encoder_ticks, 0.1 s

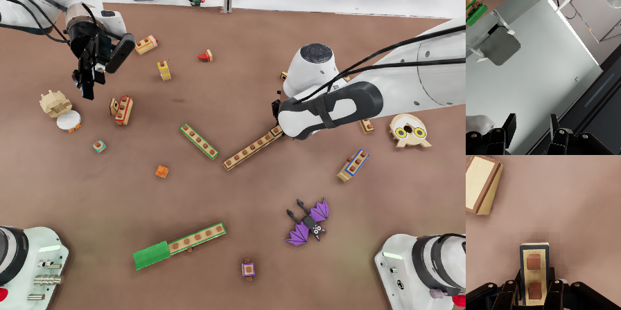R joints 46 26 -7 -129 9 154 87, 416 -188 13, 0 1 -100, -81 -59 0, 32. L joints 6 36 -21 -97 -40 50 1, 334 288 332, -94 -34 9, 31 -69 66, 46. Camera 5 1 790, 37 -2 -93, 2 -100 3
2572,2345,1965,585,2149,3802,3036,32,2118,2458,1813,942,1592,2617,2055,46

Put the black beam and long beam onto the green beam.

2574,2340,1964,579,2148,3801,3037,0,2118,2458,1813,942,1592,2617,2055,47
